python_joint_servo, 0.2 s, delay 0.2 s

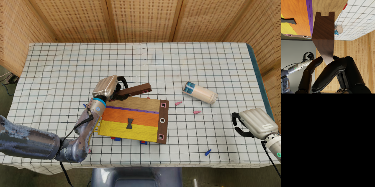R joints 64 -58 -69 -105 -64 96 18, 329 -392 204, -8 48 -87, 98 20 2, 4, tips -18 102 100, -39 111 130, -40 85 90, -52 87 72, -66 87 59. L joints -98 -71 4 -113 -4 67 -5, 458 29 243, 8 -87 -49, 99 10 -2, 23, tips 15 97 108, 39 117 135, 33 85 81, 45 87 64, 61 89 53. Camera 204 -32 850, 37 1 -93, 1 -100 -1
right.servo_j([1.109, -1.011, -1.203, -1.825, -1.121, 1.682, 0.322])
right.gripper.move(0.004)
right.move_thumb(-0.018, 0.102, 0.100)
right.move_index(-0.039, 0.111, 0.130)
right.move_middle(-0.040, 0.085, 0.090)
right.move_ring(-0.052, 0.087, 0.072)
right.move_little(-0.066, 0.087, 0.059)
left.servo_j([-1.704, -1.240, 0.068, -1.981, -0.076, 1.178, -0.092])
left.gripper.move(0.023)
left.move_thumb(0.015, 0.097, 0.108)
left.move_index(0.039, 0.117, 0.135)
left.move_middle(0.033, 0.085, 0.081)
left.move_ring(0.045, 0.087, 0.064)
left.move_little(0.061, 0.089, 0.053)

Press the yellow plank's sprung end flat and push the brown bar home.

left.servo_j([-1.361, -1.082, 0.050, -1.991, 0.396, 1.080, -0.431])
left.gripper.move(0.004)
